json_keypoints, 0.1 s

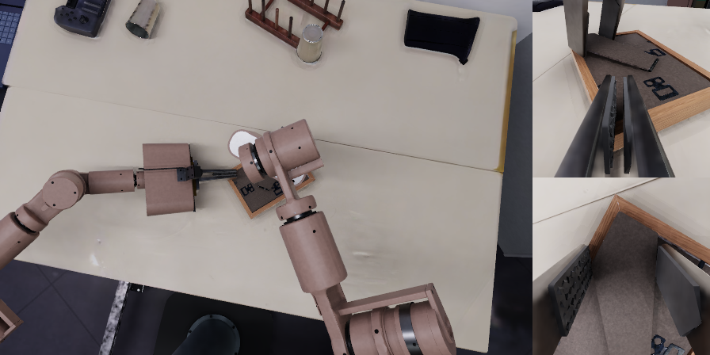R 613 -119 44, 29 -9 -95, -30 -95 0, 44. L 545 -22 44, 30 -91 -29, -95 -32 0, 4. Camera 410 -137 895, 17 4 -99, 20 -98 -1
{"right": {"points": [577.9, -108.8, 157.9, 622.5, -88.7, 43.7, 603.3, -150.0, 43.5]}, "left": {"points": [508.2, 86.4, 79.4, 533.4, -26.2, 44.3, 556.0, -18.6, 44.2]}}

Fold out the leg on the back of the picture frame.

{"right": {"points": [574.9, -107.9, 159.5, 621.9, -89.9, 46.2, 603.5, -148.7, 46.0]}, "left": {"points": [508.1, 86.4, 79.4, 533.7, -26.1, 44.3, 555.5, -18.8, 44.2]}}
